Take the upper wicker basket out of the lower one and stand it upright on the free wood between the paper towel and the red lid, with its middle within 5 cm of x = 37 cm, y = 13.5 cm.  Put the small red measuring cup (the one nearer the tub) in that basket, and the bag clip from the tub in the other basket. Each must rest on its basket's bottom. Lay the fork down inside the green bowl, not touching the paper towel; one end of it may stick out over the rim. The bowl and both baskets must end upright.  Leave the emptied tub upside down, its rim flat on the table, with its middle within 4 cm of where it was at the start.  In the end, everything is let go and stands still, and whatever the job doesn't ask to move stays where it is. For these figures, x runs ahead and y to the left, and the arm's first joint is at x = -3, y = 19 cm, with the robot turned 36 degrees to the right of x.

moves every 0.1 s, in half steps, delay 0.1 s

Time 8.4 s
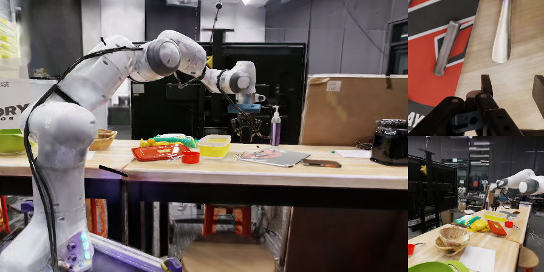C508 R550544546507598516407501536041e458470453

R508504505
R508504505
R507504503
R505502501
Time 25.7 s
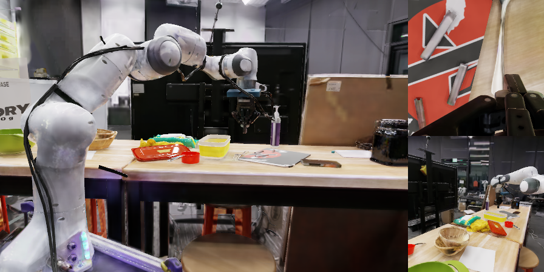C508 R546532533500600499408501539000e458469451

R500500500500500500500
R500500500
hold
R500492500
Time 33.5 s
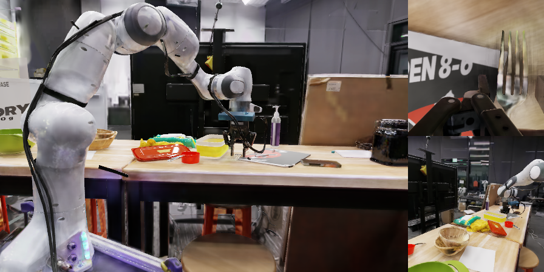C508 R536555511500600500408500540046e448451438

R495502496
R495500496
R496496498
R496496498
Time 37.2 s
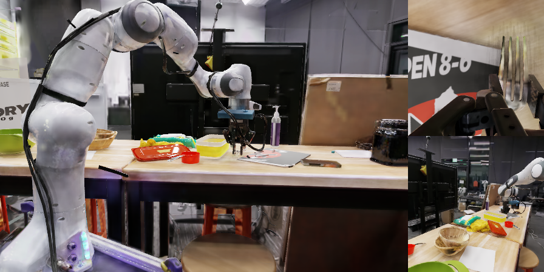C508 R535553511500600502408500540027e447449437

R501490497
R501494497
R503498498
hold
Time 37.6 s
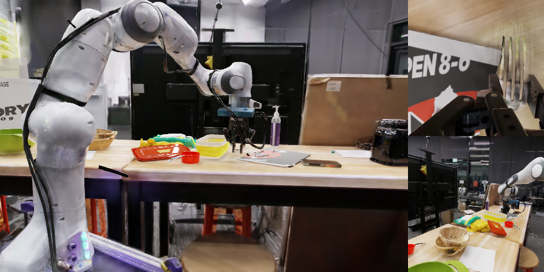C508 R535551511499600501408499540027e447449437

hold
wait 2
R502468499
R502432499
R500402500
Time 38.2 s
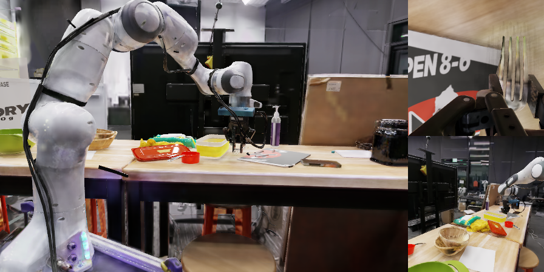C508 R535550511499600501408498540027e447449436

R501382497
R488390496501498497490
R477408493
R454440493498494497490
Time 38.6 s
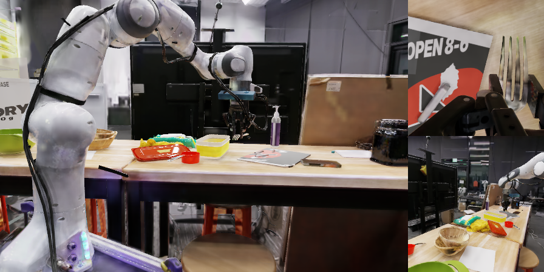C508 R534534511498600502408498539027e444447434

R433464493498492497490
R413486494499490498490
R399498491499488498490
R391502486501488497490
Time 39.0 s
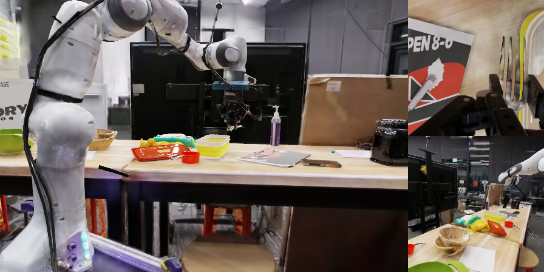C508 R527527512498600502406497535027e440443430

R393502485502488496490
R393502485503488493490
R396502485505488492490
R398502486507488491490
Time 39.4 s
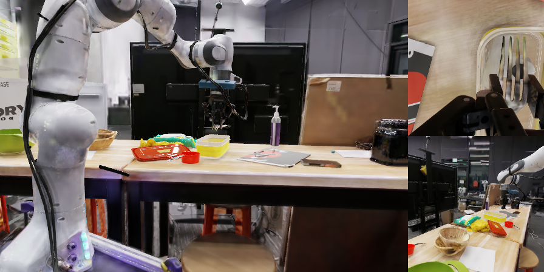C508 R509526511496600502404495527027e431438424

R398504486507490491490
R398504486507490491490
R400504488508490493490
R400504488508490493490
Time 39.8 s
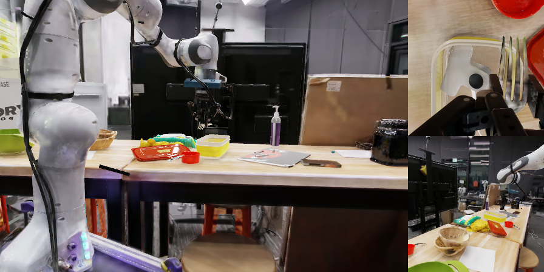C508 R495525511496600503402495520027e424435417

R401504490508492493490
R401504490508492493490
R400504492508492493490
R400502492509492495490
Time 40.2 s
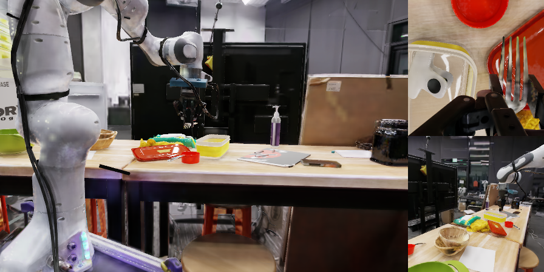C508 R480524510496600503401496513027e418433410

R400502492509492495490
R401502494510494497490
R399504495511494496490
R397504496512494497490
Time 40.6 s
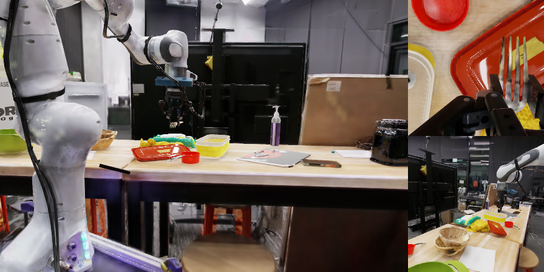C508 R468524510497600503400497506027e413433404

R396504497512494497490
R396504497512494500490
R398502498512494500490
R398502498512494500490
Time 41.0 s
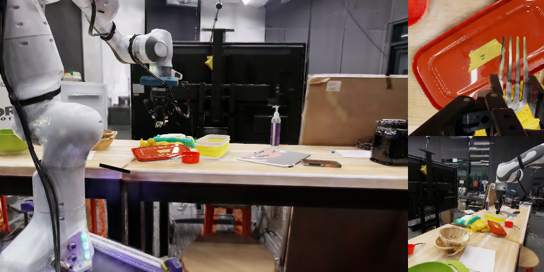C508 R453523509497600505400497500027e408433398

R398502498512494500490
R398504498512494500490
R398504498512494500490
R401504499512494500490
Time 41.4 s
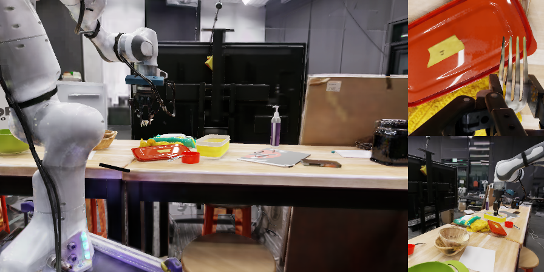C508 R439522509496600506400497493027e405433392

R401504499512494500490
R401502499512494500490
R401502499512494500490
R402502500512494500490
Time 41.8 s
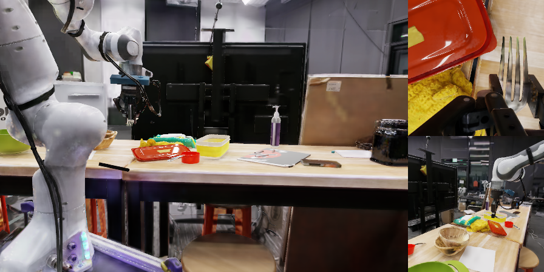C508 R424522509496600507401497486027e402434388

R402504500513494502490
R402504500513496502490
R402504500511496503490
R402504500510494501490
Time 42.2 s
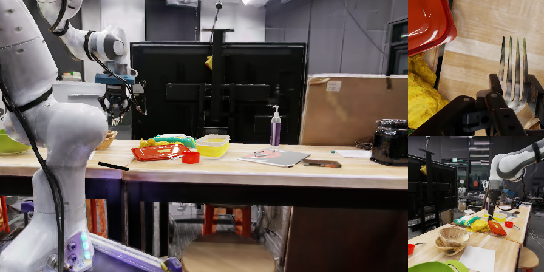C508 R410521508496599509402498479027e401435384

R402502500511494503490
R403502502511494503490
R403502502511494503490
R405502501511494503490
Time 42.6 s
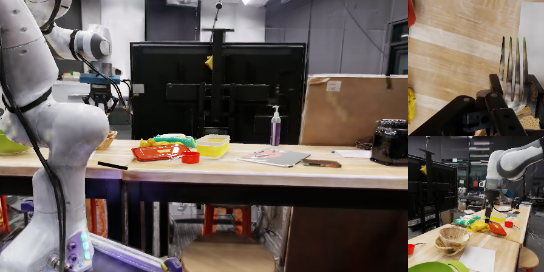C508 R395521508495599510404498473027e401436382

R403500502511494503490
R402500503509494504490
R401498506509494504490
R400494508509494504490
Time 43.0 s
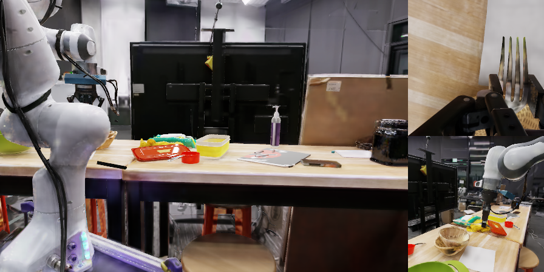C508 R381521507495599512406499466027e401436381

R398494509509494504490
R396494513509494507490
R394496514507494508490
R393498515507494508490
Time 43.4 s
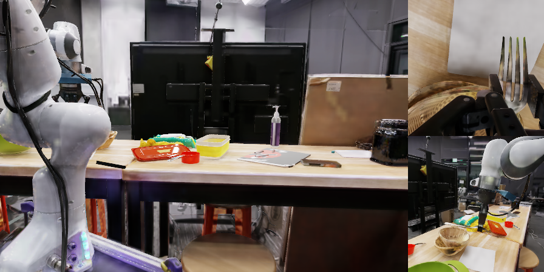C508 R367520506495599514408501461027e400436381

R393498515506494506490
R391498516506494506490
R391498516506492506490
R393500515507492508490
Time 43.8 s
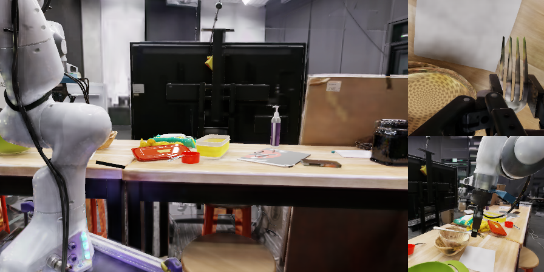C508 R353519505493599516411501455027e400435384

R394502517507494508490
R395506516510496508490
R395508516512496509490
R396512518515498510490
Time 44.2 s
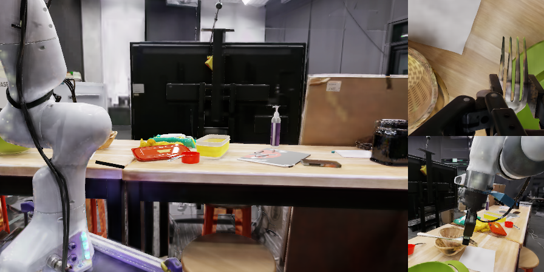C508 R336520505489598518414500450027e399435389

R397516515517500509490
R399520514518502510490
R398522512519502512490
R403522514520502514490
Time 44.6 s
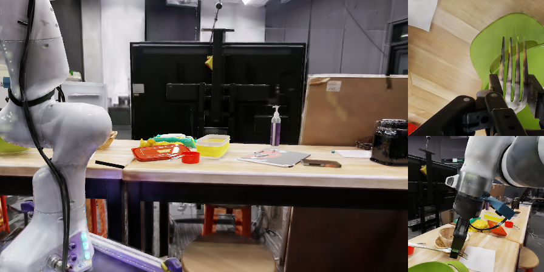C508 R324522506486596524414501448027e398434392

R415522514520504514490
R430520512517504513490
R455516511512504509490
R465516512511504507490
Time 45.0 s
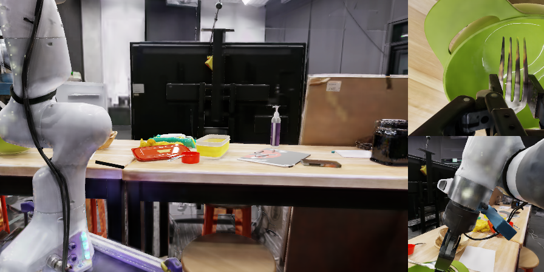C508 R312524506481593531415501448027e397434396

R470514513511504507490
R472512512511504507490
R474512511510504508490
R477510509509504507490
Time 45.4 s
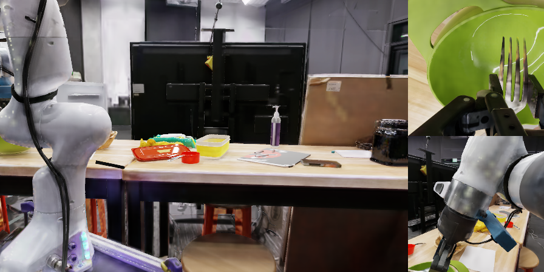C508 R307525506480592534415501448027e396434399

R477510509509504507490
R477510509509504507490
R477510509509504507490
R484508508507504508490
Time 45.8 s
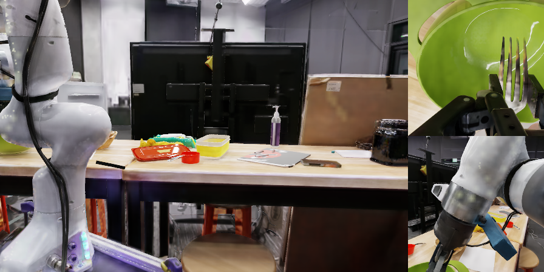C508 R305526506479591536415501448027e396434400

R488506507506504506490
R492504507506504506490
R495502508506504506490
R494502506505502504490
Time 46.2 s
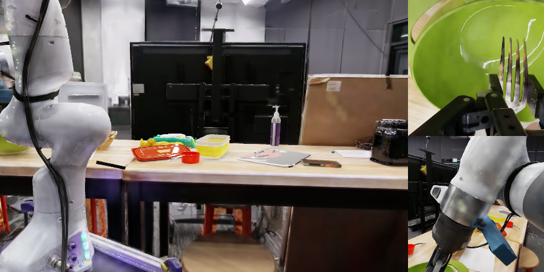C508 R303527506478590537414501448027e395434401

R494502506505502504490
R498504504
R499504503
hold
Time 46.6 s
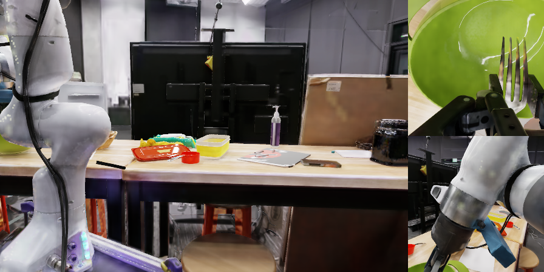C508 R303527507477589539414500449027e395434402

hold
hold
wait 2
R503518501
R504536502
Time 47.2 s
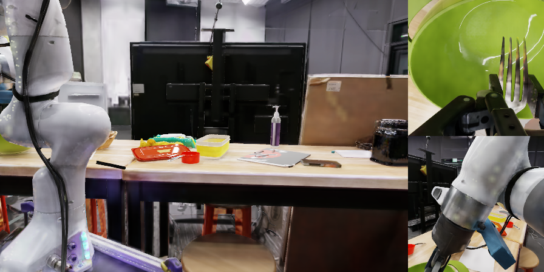C508 R303527507477589539414500449027e395434402

R504536502
R502542503
R503538505
R500538504
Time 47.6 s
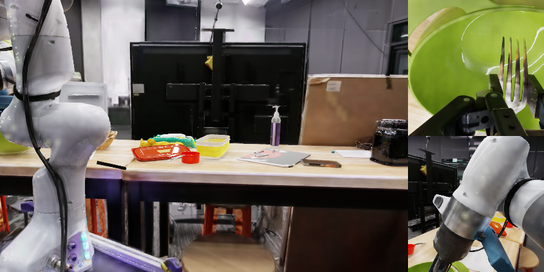C508 R304532508478589540414501449027e395434405

R499528503
R499524503
R499520503
R501520502
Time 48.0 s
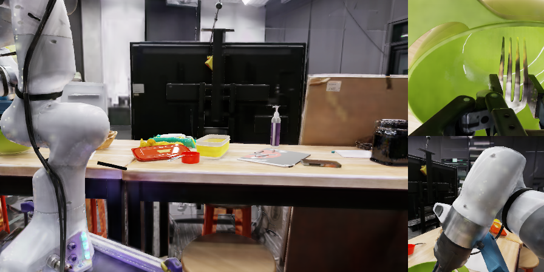C508 R304537508477589540414501449027e396434409

R501520502
R501522502
R501518502
R500514500
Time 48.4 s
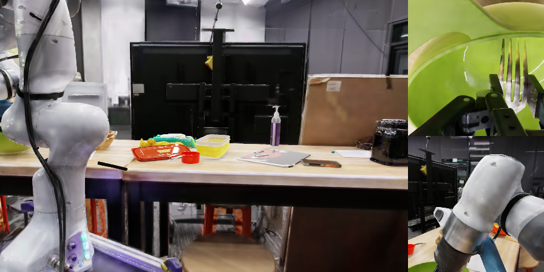C508 R304540508477589540414501449027e396435411

R500508500
R500506500
hold
hold
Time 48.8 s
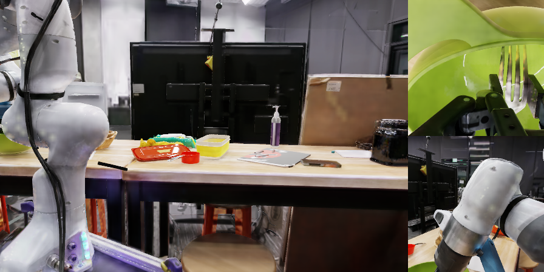C508 R304541508477589539414500449027e397435413

hold
R501504502500500500518
R501502502500500500518
R500502500500500500518
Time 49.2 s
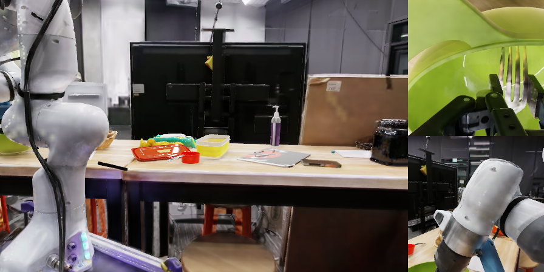C508 R304541509477589539414501449030e397435413

R500502500498500501511
hold
hold
hold
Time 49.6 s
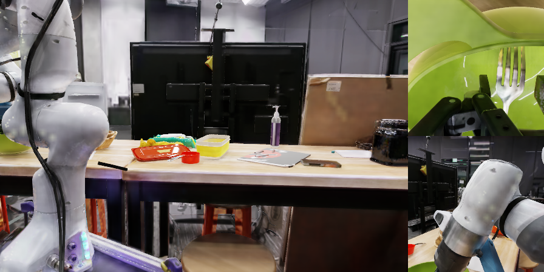C508 R304541509477589539414500449045e397435413

hold
hold
hold
hold
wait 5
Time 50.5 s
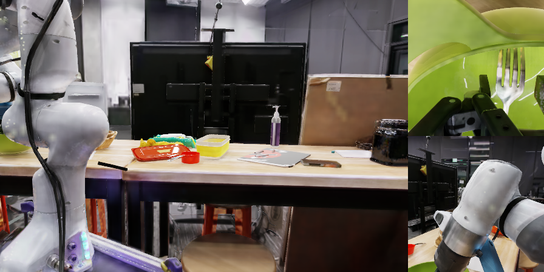C508 R304541509477589539414499450045e397435413

R512466488501500497500
R512460486
R523424472502502496500
R542416480500514488500
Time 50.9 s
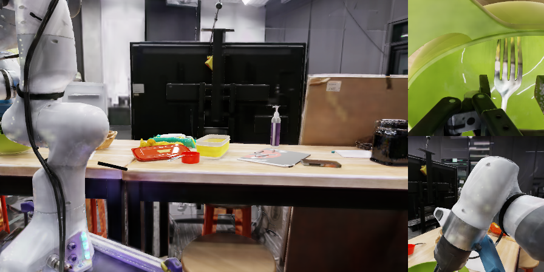C508 R304538508474589537414496450045e396435408

R554412493497524483500
R564420518493534481500
R565432538489542481500
R567452553484548481500
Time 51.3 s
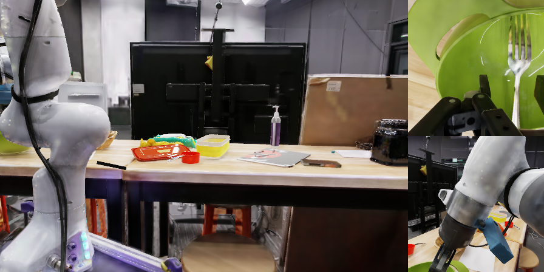C508 R310528509483591538409500458045e395434399

R568464567484550481500
R565478573484550481500
R561486575483550482500
R558492577482552485500
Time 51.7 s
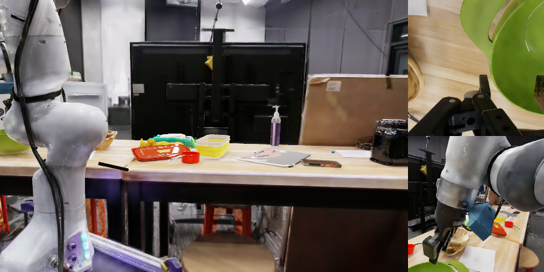C508 R321523517500594534402508480045e395435404

R557492580481552488500
R555492581481552488500
R555494584481552488500
R555496584483554487500
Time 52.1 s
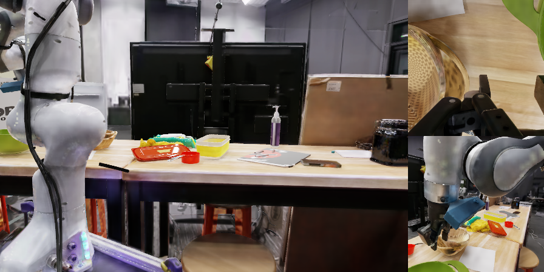C508 R332523527515596525401515502045e401436423

R554502582483554487500
R551506577485552486500
R544506569486546485500
R539504561489540486500
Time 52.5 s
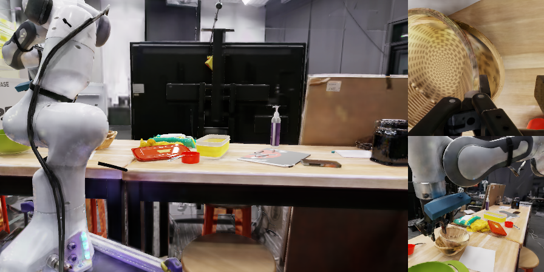C508 R341524539525596511405522524045e404444442

R524500544495530487500
R522498536497528488500
R523496531497526488500
R525494530499524487500
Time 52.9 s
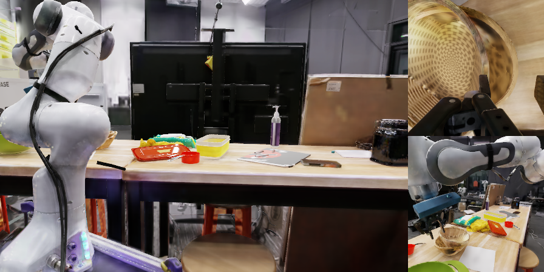C508 R344525543528596504409525532045e404449450

R525494530499522487500
R524496528499520487500
R523496526500520488500
R523496526500520488500
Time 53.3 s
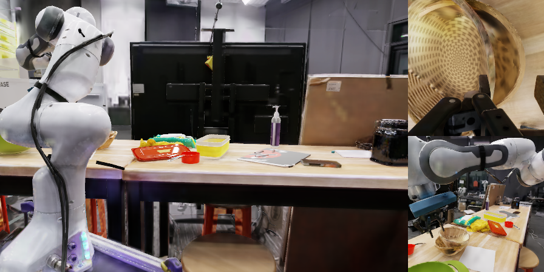C508 R346525546530595500411528537045e402453454

R524496525500520488500
R521496520502516487500
R516496516502514487500
R513494511503512489500
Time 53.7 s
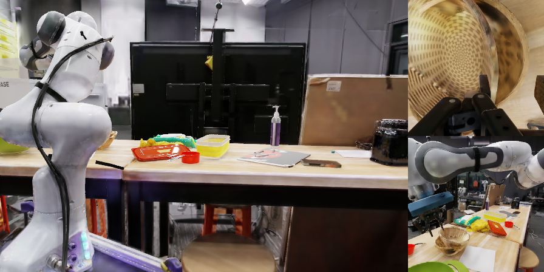C508 R347526548530595497413529540045e401455457

R514492508503510489500
R514492508504510488500
R516492507504510488500
R510494505504508491500
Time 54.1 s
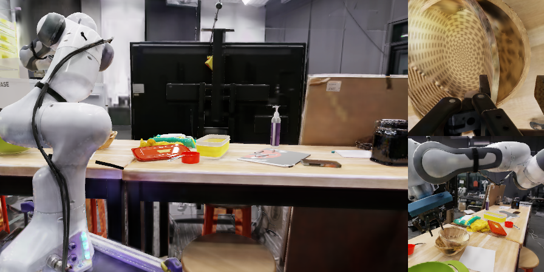C508 R348525549533594497415531543045e400456458

R505498504501506495500
R504500502
hold
hold
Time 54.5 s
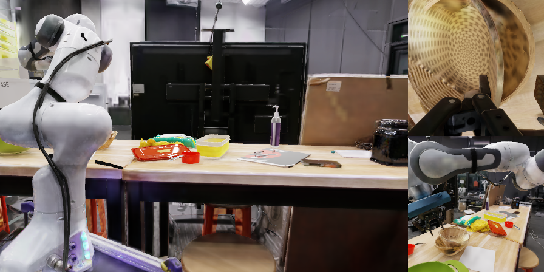C508 R349525549535594497417533545045e399457458

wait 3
R516518511500496500500
R529536522500492500500
R528538523500492500500
R528550520499492503500
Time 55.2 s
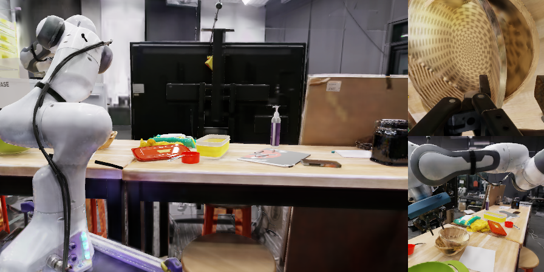C508 R351526551536593496418534546045e399458459

R524552513499490503500
R522552510502490503500
R517538506502490503500
R515534502502492503500
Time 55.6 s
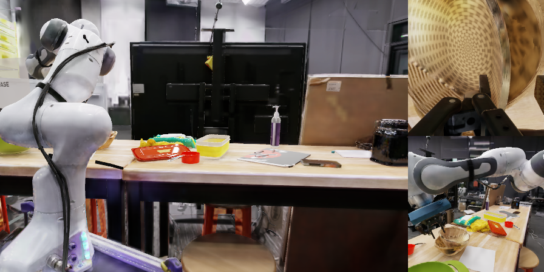C508 R354533553536593496417534545045e401459461

R514528501503492501500
R514528501503492501500
R514528501504492502500
R514526501504492502500
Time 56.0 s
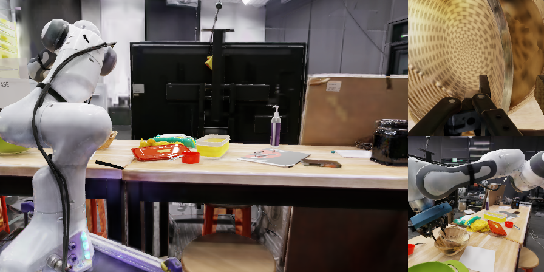C508 R355536553536593496417534544045e402459461

R514526501504494502500
R516524500504494502500
R513518499504494502500
R511512498504494502500
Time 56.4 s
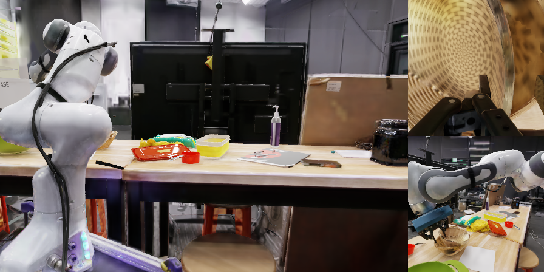C508 R356539553536593496417534544045e403459461

R508508498504494502500
R508508498503494501500
R509506495
R508504493
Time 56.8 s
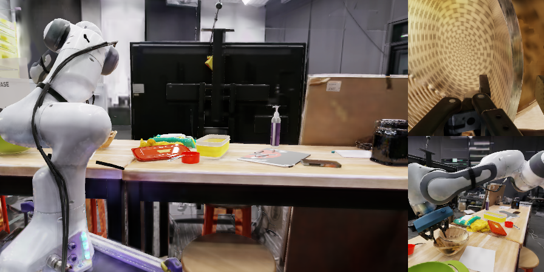C508 R357540554535594497416533544045e404458460

R505504492
R501502495
R498502497
hold
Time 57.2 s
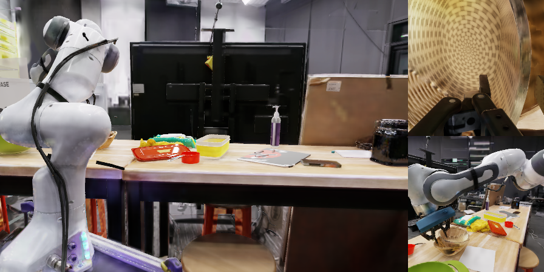C508 R358541553536593498416533542045e404457459

hold
hold
hold
hold
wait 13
